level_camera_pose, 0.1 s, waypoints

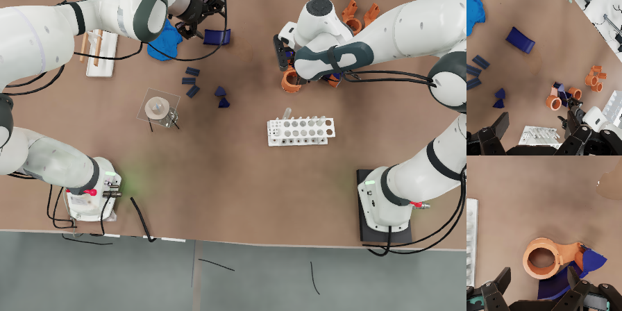R 228 1061 592, 0 100 1, -18 0 98, 88. L -65 818 615, 46 86 21, 76 -50 41, 88. Camera 1154, -1 97 25, 100 1 0
R557765398500600501482500598088 L484704404546586521576450541088

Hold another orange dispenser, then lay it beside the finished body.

R557773398500600501482500598088 L484705404546586521576450541088
